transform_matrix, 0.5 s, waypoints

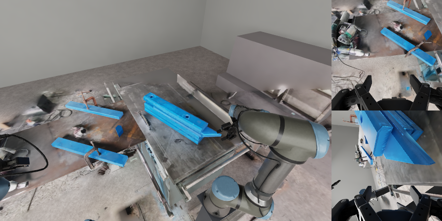R 285 -593 172, 24 82 -52, -25 -46 -85, 88. L 377 431 430, 50 1 -86, -3 -100 -4, 88. Camera -154 29 993, 67 -33 -66, -44 -90 0
right matrix: 0.938 -0.252 0.239 0.285 -0.334 -0.461 0.822 -0.593 -0.097 -0.851 -0.516 0.172; gripper: 0.088
left matrix: 0.864 -0.033 0.502 0.377 -0.047 -0.999 0.014 0.431 0.501 -0.036 -0.865 0.430; gripper: 0.088

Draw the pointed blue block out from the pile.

right matrix: 0.797 -0.224 0.561 0.258 -0.601 -0.198 0.774 -0.655 -0.062 -0.954 -0.292 0.140
